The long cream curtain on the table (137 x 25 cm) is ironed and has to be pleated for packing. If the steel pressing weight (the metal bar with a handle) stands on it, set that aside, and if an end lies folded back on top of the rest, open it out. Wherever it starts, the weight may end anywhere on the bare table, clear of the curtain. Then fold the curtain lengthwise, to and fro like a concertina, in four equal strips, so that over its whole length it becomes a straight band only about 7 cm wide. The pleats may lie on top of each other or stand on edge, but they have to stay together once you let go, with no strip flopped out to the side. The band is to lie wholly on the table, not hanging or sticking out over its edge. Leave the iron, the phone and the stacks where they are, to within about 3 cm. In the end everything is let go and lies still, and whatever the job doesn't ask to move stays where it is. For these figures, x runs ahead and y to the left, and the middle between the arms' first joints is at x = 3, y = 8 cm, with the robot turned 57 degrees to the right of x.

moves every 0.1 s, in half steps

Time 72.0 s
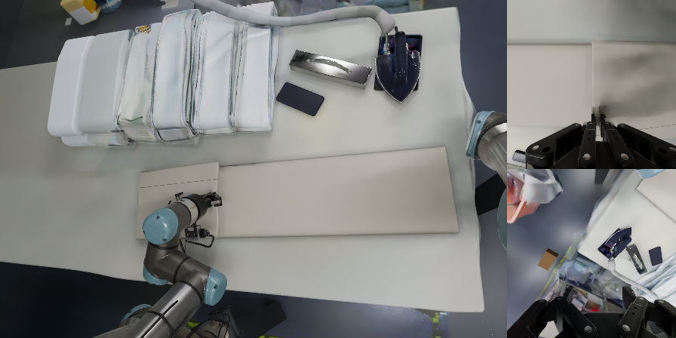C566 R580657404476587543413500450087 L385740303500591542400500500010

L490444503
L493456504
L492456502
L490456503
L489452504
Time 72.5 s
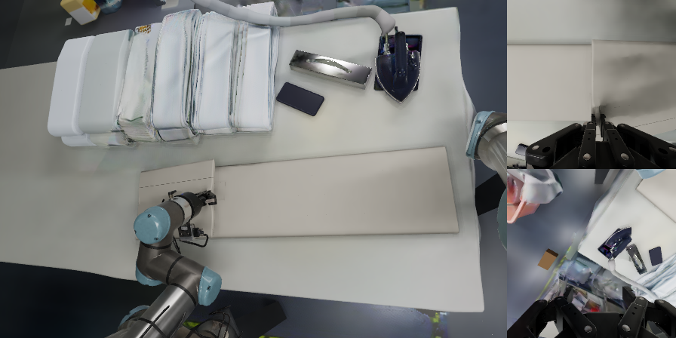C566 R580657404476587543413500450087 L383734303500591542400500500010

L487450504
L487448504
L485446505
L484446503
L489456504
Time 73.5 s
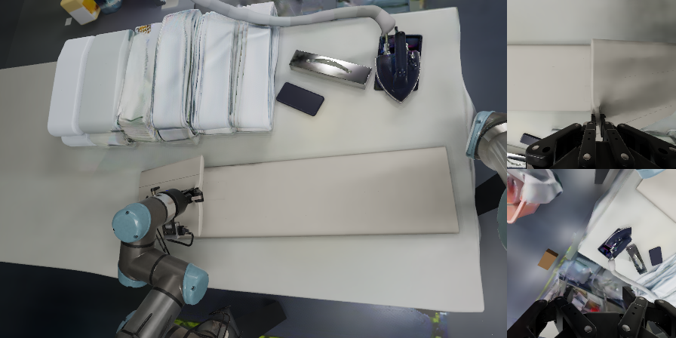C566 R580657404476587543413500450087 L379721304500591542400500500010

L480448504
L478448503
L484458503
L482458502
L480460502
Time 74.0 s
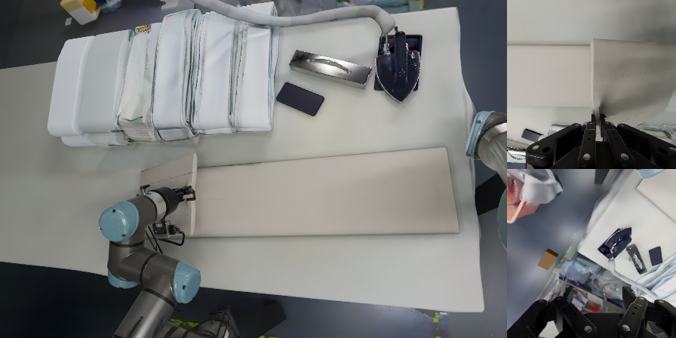C566 R580657404476587543413500450087 L376715304500591542400500500010

L478456503
L476454504
L474452504
L473452502
L473452502
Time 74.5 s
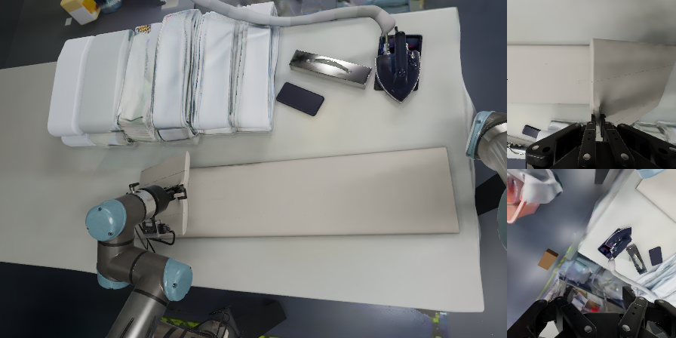C566 R580657404476587543413500450087 L372710304500591541400500500010

L480460502
L478462503
L476462504
L473460502
L472456503
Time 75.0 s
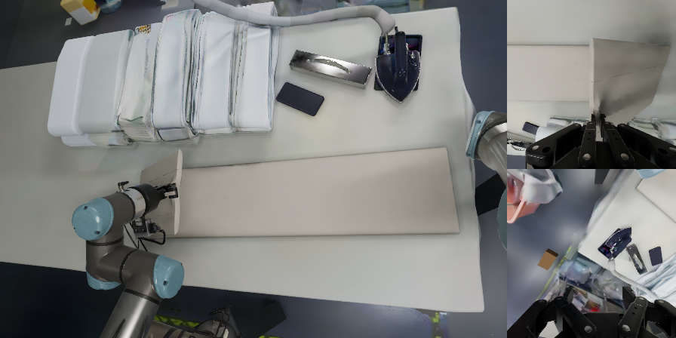C566 R580657404476587543413500450087 L369705304500591541400500500010

L469456502
L467454502
L467454502
L473462502
L473464502
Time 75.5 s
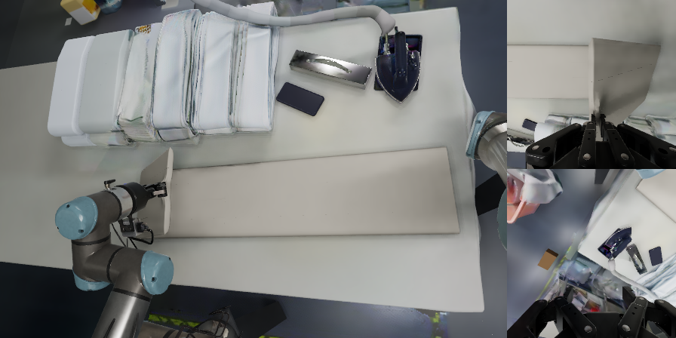C566 R580657404476587543413500450087 L364699304500591541400500500010

L473464502
L469464502
L467462502
L465460503
L463460503
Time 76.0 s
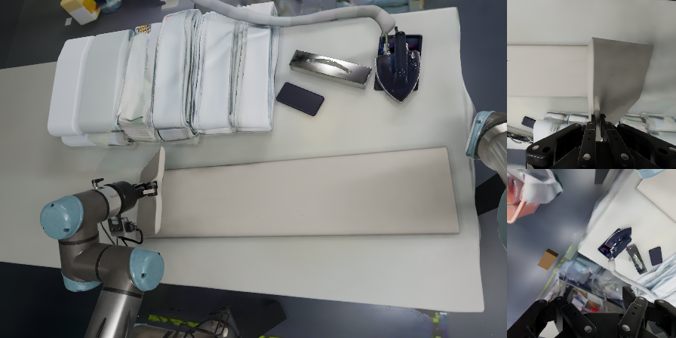C566 R580657404476587543413500450087 L360695304500591542400500500010

L463460503
L472466503
L469468502
L469468502501500497491
L465468501
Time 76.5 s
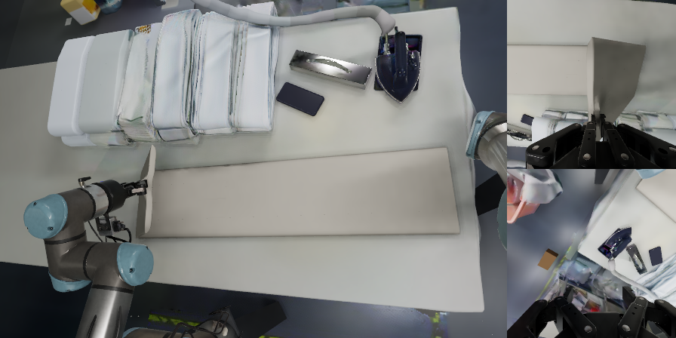C566 R580657404476587543413500450087 L355690304500591542400500500010

L463466502
L461466502
L459466503501500497491
L459466503
L467472502
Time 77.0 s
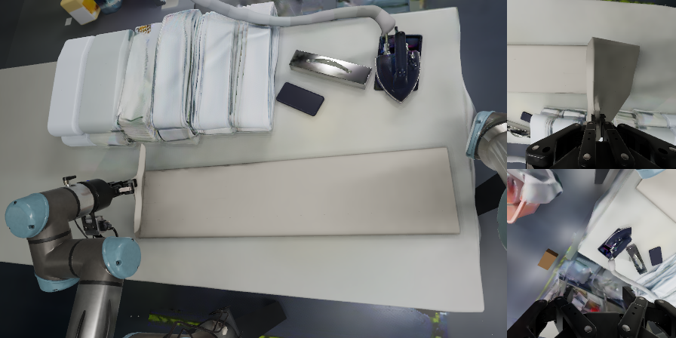C566 R580657404476587543413500450087 L349686304501591541400501500010

L467472502501502496491
L465472501
L463472502503502495491
L458470501
L456470501503500495491
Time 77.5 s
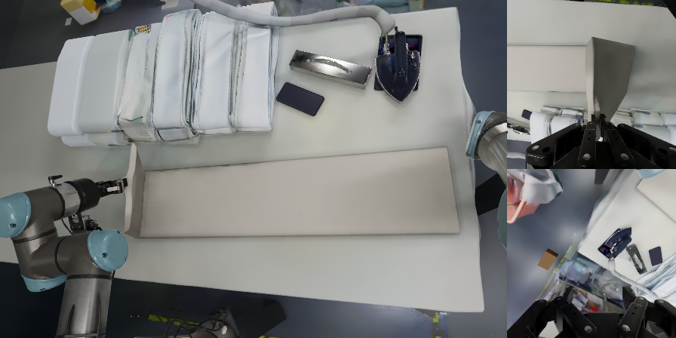C566 R580657404476587543413500450087 L344683304503591541400504501010

L456470501
L456470501
L465476503
L463476502501500496491
L463478502
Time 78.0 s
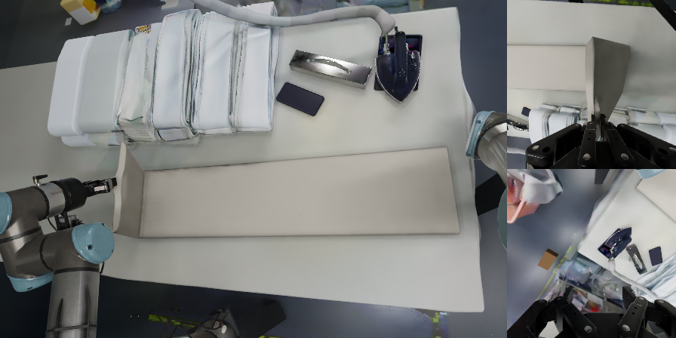C566 R580657404476587543413500450087 L338680304505591542400505500010

L459478503502500493491
L456476501502500493491
L454476502502500493491
L454476502502500493491
L452476501
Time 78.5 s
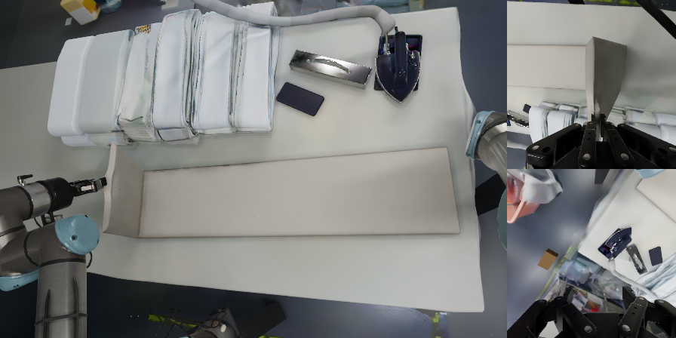C566 R580657404476587543413500450087 L332677304508591542400509500010

L463480502
L461480502501500496491
L461482502
L456482501501502496491
L454482500502502493491
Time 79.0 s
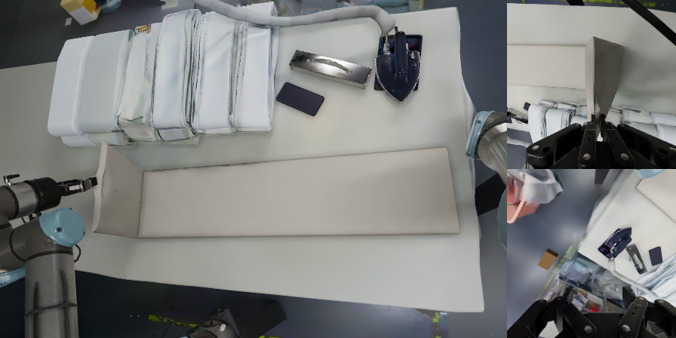C566 R580657404476587543413500450087 L326675304510590541401511500010

L452482501502502493491
L452482501502500493491
L450482501502500493491
L461484502
L460486500503500495491
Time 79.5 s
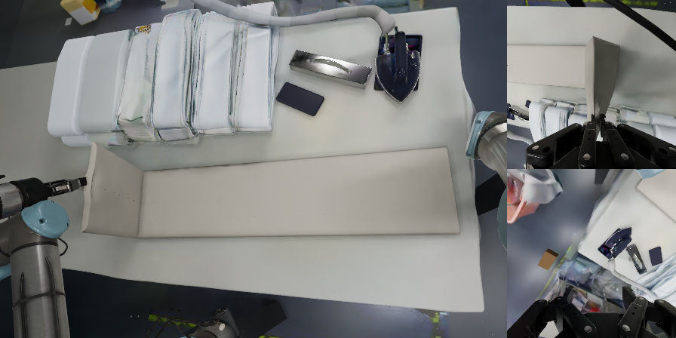C566 R580657404476587543413500450087 L319674304514590542401515500010

L458488501502500493491
L456488501502500493491
L452488501502500493491
L450488501500500494491
L450488501500500494491
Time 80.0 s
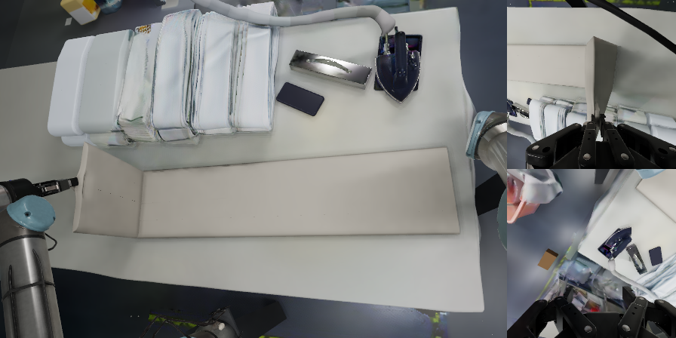C566 R580657404476587543413500450087 L313673304517589542402519500010

L450488501502500493491
L460490500502500493491
L458490501502500493491
L458492501502500493491
L454492502502500493491
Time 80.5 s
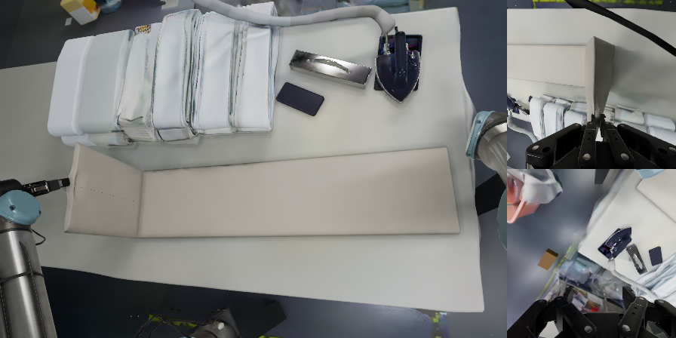C566 R580657404476587543413500450087 L307672304520589542402522500010

L452494501502502493491
L450494501502502493491
L450494501502502493491
L449494500501500491491
L458494501500500494491
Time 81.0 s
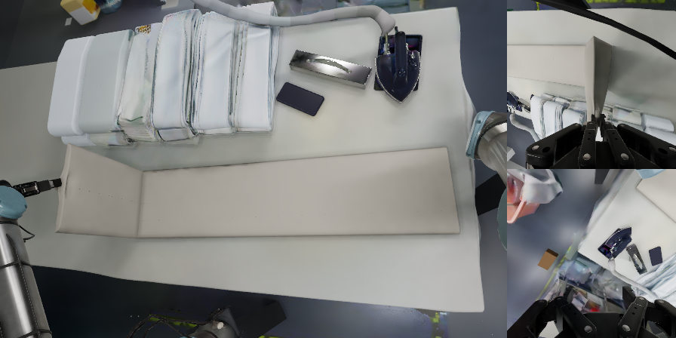C566 R580657404476587543413500450087 L300672304524588542403526501010

L458496501500500494491
L458498501500500494491
L454500500502500493491
L452500501502500493491
L450500501502500493491
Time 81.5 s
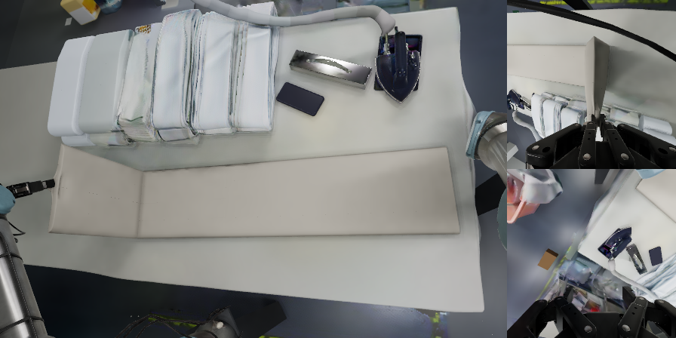C566 R580657404476587543413500450087 L293673305528587542405530500010

L450500501502500493491
L450500501501500491491
L458500501502500493491
L458500501502500493491
L458502501502500493491
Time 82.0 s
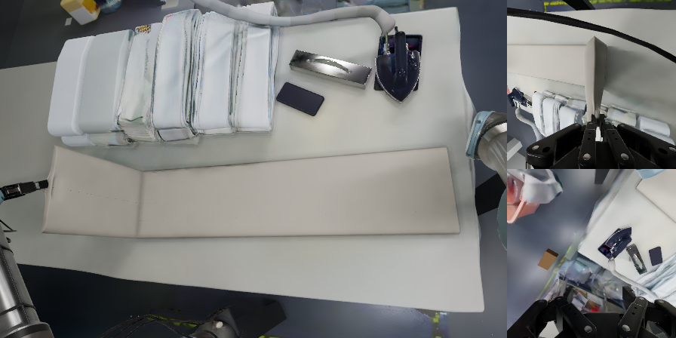C566 R580657404476587543413500450087 L286673305531585542406534500010

L456504500502500493491
L454506500500500494491
L451506499500500494491
L449508500500500494491
L449508500501500491491
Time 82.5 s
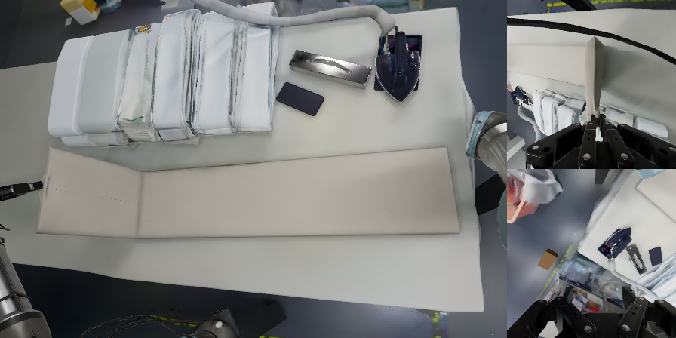C566 R580657404476587543413500450087 L280675305535584541408538500010

L458506501502500493491
L460506500502500493491
L460508500502500493491
L458510501502500493491
L454512500502500493491
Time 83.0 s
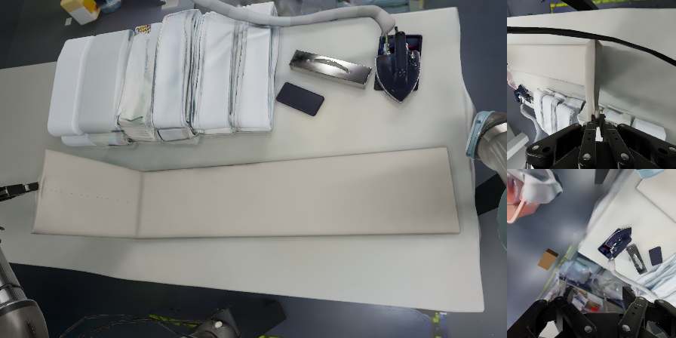C566 R580657404476587543413500450087 L274677305538583542409542500010

L452512501502500493491
L452512501502500493491
L452512501502500493491
L460508500
L462510500501500496491
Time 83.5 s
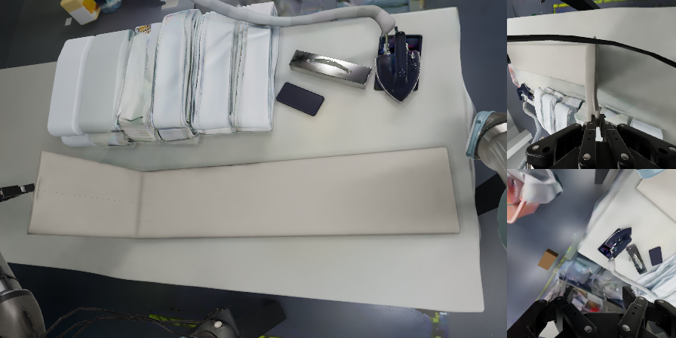C566 R580657404476587543413500450087 L267679305541581542411545500010

L462512500501500496491
L458516501500500494491
L456518500500500494491
L454518500502500493491
L454520500502500493491
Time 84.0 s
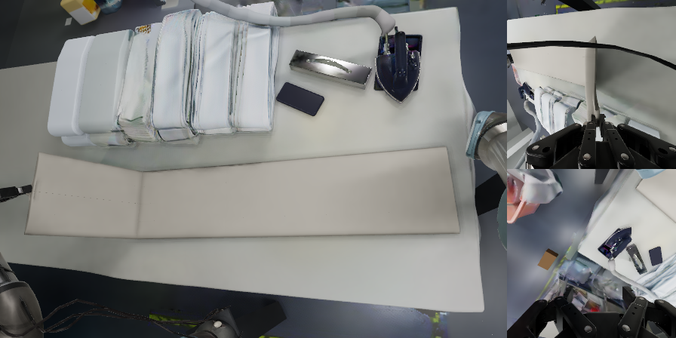C566 R580657404476587543413500450087 L261682305544580542413549500010

L454520500502500493491
L462514500
L464516499501500496491
L464516499501500496491
L462520500501500496491
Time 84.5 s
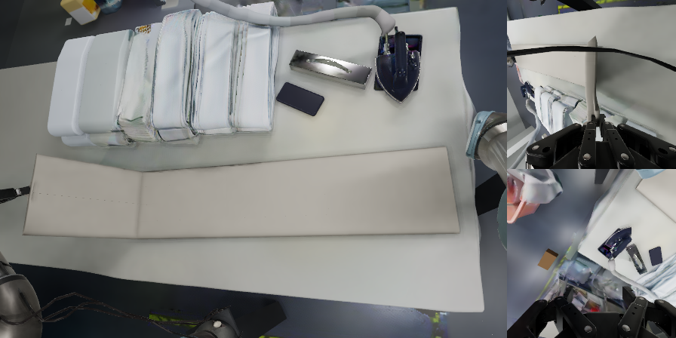C566 R580657404476587543413500450087 L256686305547578542414551500010

L460522500503500495491
L458524501502500493491
L458524501502500493491
L456524501502500493491
L465518501
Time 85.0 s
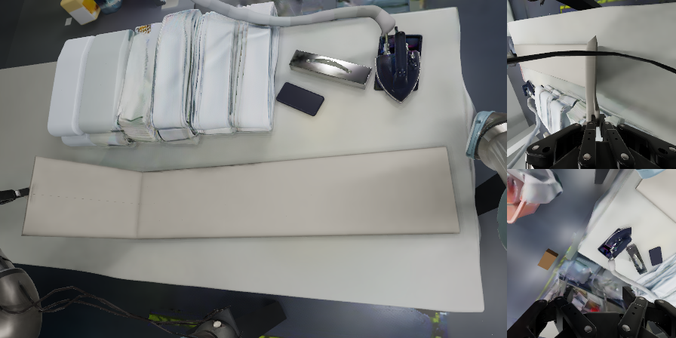C566 R580657404476587543413500450087 L250690305550576542416555500010

L466520500
L466522500501500497491
L464524499501500497491
L462528500501500496491
L462528500
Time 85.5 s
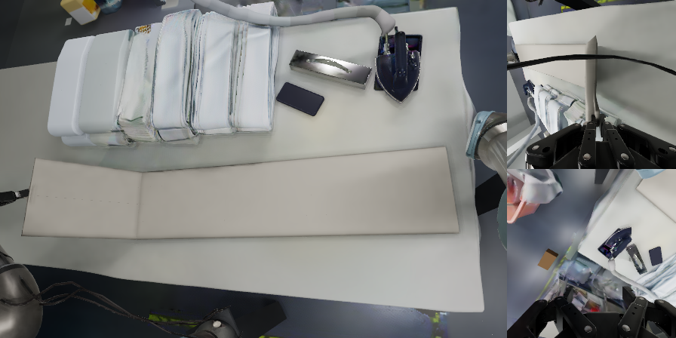C566 R580657404476587543413500450087 L245694305551575542417556500010

L462530500501500496491
L462530500
L468522500501500497491
L468524500501500497491
L468526500
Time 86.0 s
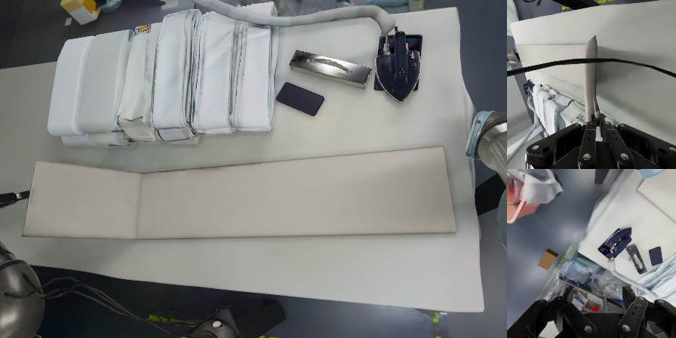C566 R580657404476587543413500450087 L241698305553574542419558500009

L468528500501500497491
L466532498
L466534498501500496491
L466534498
L466536498
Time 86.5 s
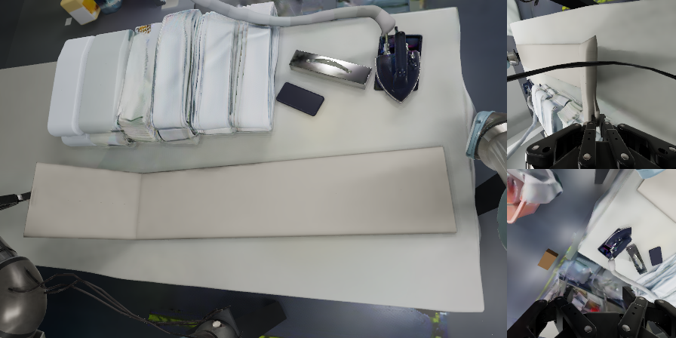C566 R580657404476587543413500450087 L236703305554573542420560500009

L472528498
L472530498501500497491
L472532498
L472534498
L472538498
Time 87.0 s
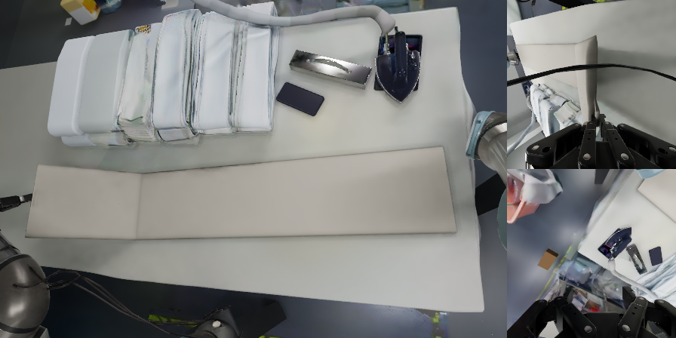C566 R580657404476587543413500450087 L233708305555572542421561500009

L470538499
L470540499
L470540499501502497491
L477534499
L479534499
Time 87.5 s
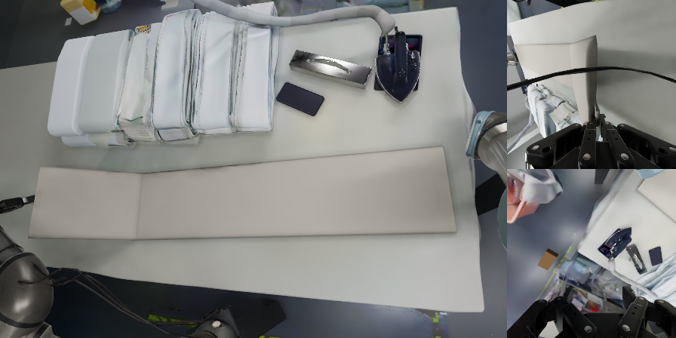C566 R580657404476587543413500450087 L228714305556572542421562500009

L479536500
L479538499
L477542499
L477542499
L477544499
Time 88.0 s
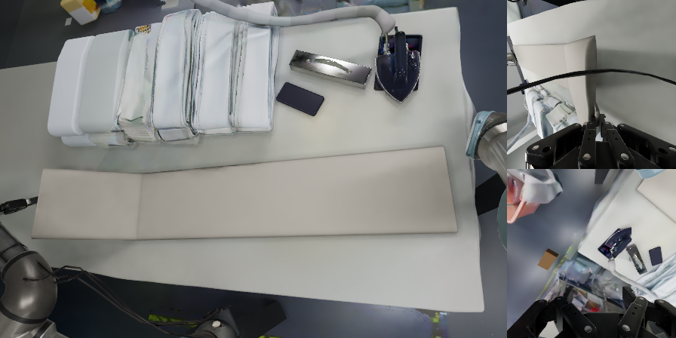C566 R580657404476587543413500450087 L225720305557571542422562500009

L477544499
L481536500
L481536500
L483538499
L483540499
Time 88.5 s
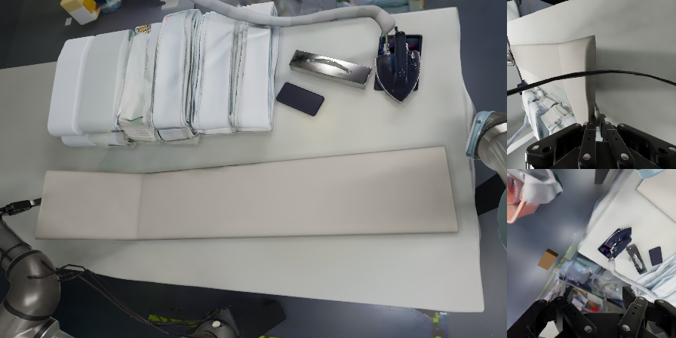C566 R580657404476587543413500450087 L223726305557571542422562500009

L483544499
L481546500
L481546500
L481546500
L485536499
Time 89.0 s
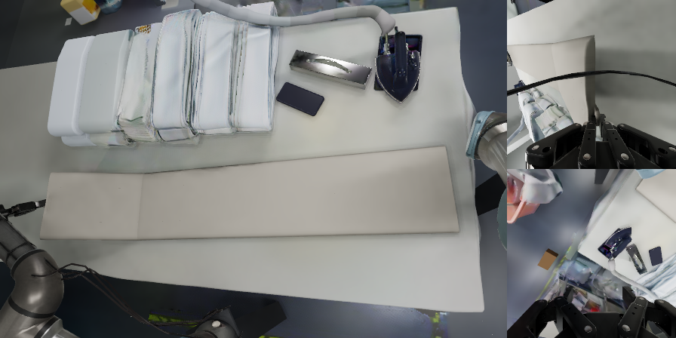C566 R580657404476587543413500450087 L221733305557571542422562500009

L487538498
L487538498
L487542498
L487546500
L487548500
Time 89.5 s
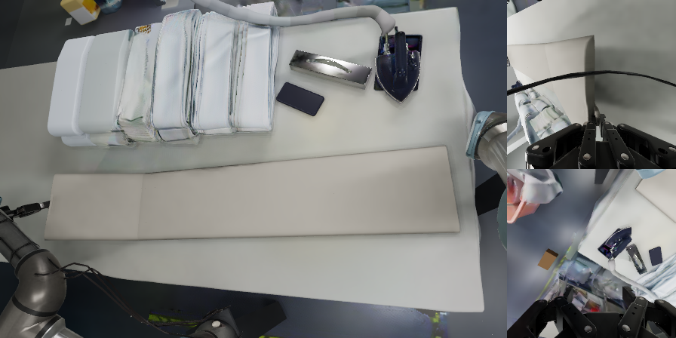C566 R580657404476587543413500450087 L219739305557571542422562500009

L487548500
L487546500
L489538499
L491536499
L493532498
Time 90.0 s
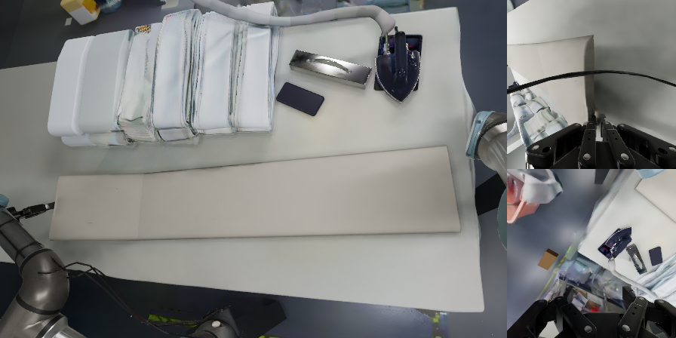C566 R580657404476587543413500450087 L218745305557571542422562500009

L493532498
L495530497
L496530499
L496526499
L496524499
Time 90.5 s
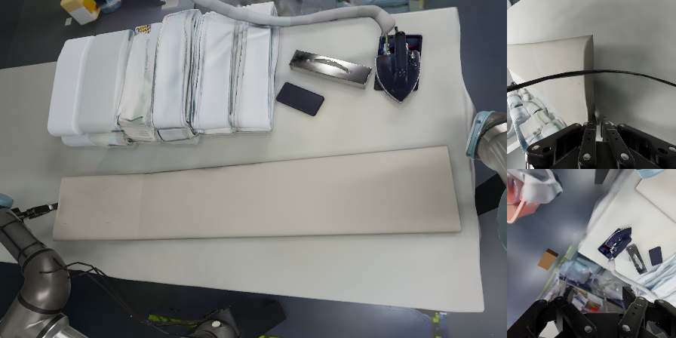C566 R580657404476587543413500450087 L217749305557571542422562500009

L496522499
L496520499
L496518499
L496516499
L497516499
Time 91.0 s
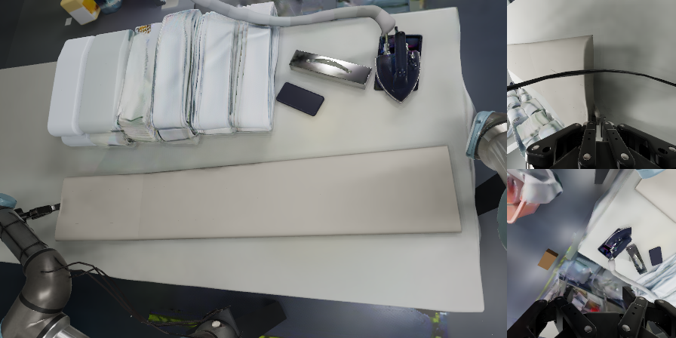C566 R580657404476587543413500450087 L217752305557571542422562500009

L497514499
L497512499
L497512499
L497510499
L497510499
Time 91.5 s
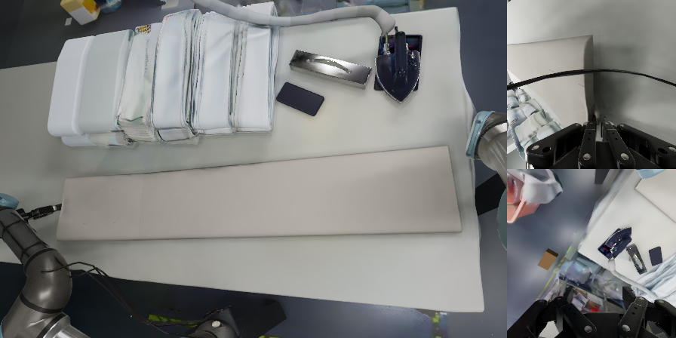C566 R580657404476587543413500450087 L217754305557571542422562500009

L496510499
L496510499
L496510499
L496508499
L496508499
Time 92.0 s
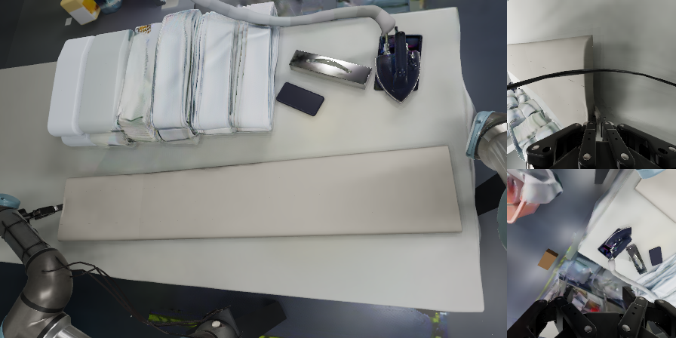C566 R580657404476587543413500450087 L217756305557571542422563500009

L495508497
L495508497
L495506497
L495504497
L497502499
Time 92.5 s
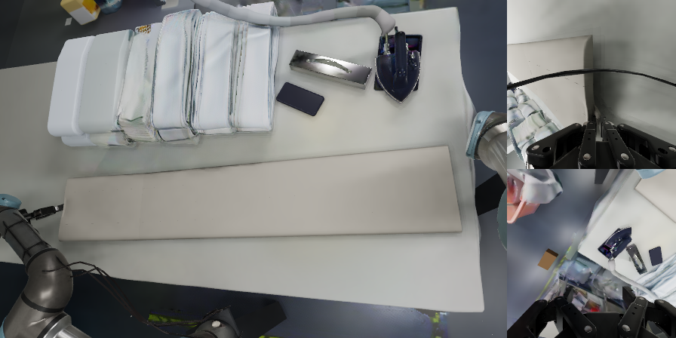C566 R580657404476587543413500450087 L217756305557571542422562500009

L497502499
L497500499
hold
L497498499
L497496499
L497496499
L497496499
L498496501
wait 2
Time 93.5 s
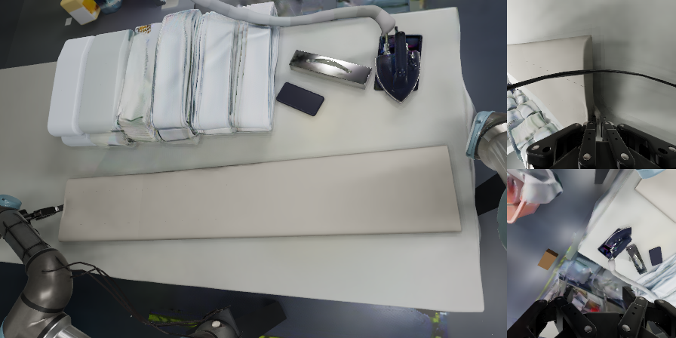C566 R580657404476587543413500450087 L217757305557571542421562501009

L501498502500498500516
L501500502500498500516
L503500501500498500516
L501502502500500500516
L502502499500500500514
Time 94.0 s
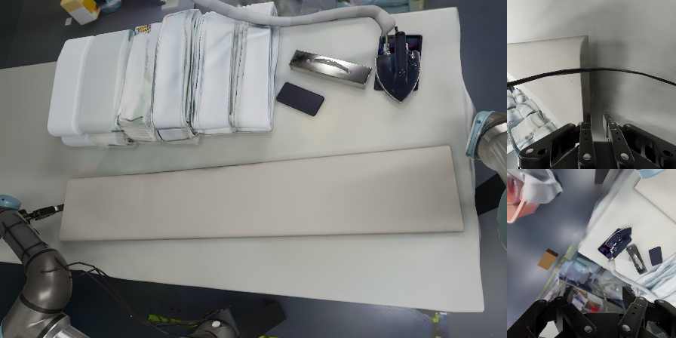C566 R580657404476587543413500450087 L216756305556571542421561500025

hold
hold
hold
hold
hold
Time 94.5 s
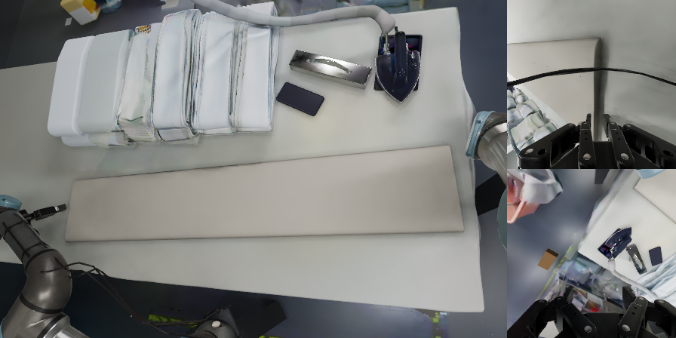C566 R580657404476587543413500450087 L217757305556571542421562500025

hold
hold
L494488502500500506520
L490478501500500513520
L486468502499500517520
L484462501500500521520
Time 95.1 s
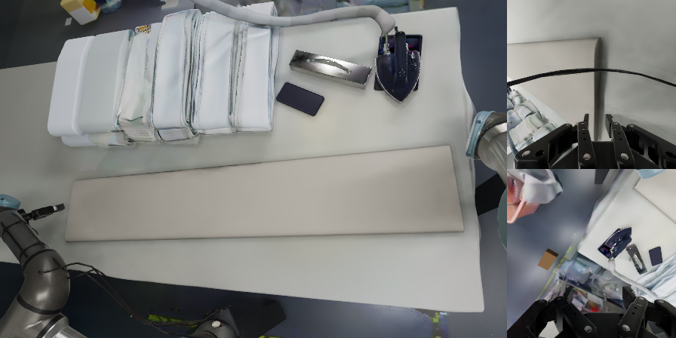C566 R580657404476587543413500450087 L216755305553574542419558501040

L487458500499500523512
L491456497499500523500
L494454496500500525500
L496454495499500523500
L502456493500498525500
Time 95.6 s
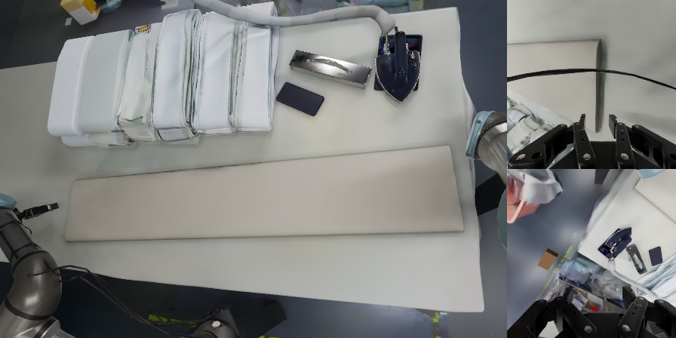C566 R580657404476587543413500450087 L214748305544580542412548501045

L508456491500498525500
L511456490500498525500
L513458489502500525500
L511468490502500518500
L508478493500500513500
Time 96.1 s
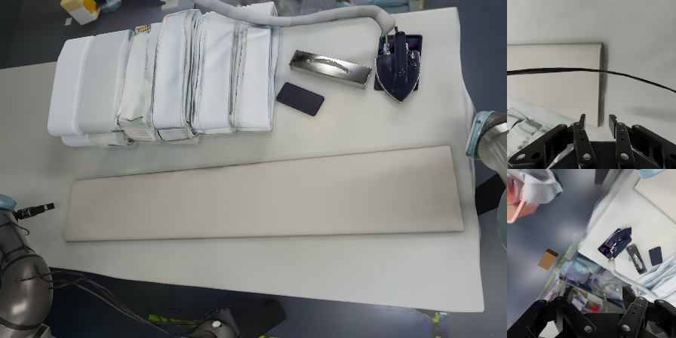C566 R580657404476587543413500450087 L215742303533584542407536501045

L505488496500500506500
L501494497
L502498499
hold
hold
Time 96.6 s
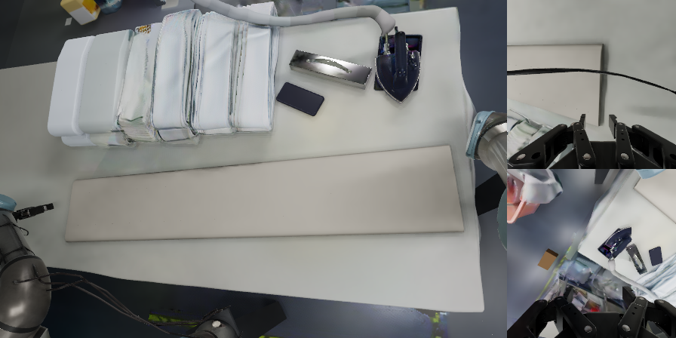C566 R580657404476587543413500450087 L216741303531585542406534501045

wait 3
L501500502
L509500508497498499500
L520498517495496497500
L535496529492494496500
L550492543489492493500
L566490554487488492500
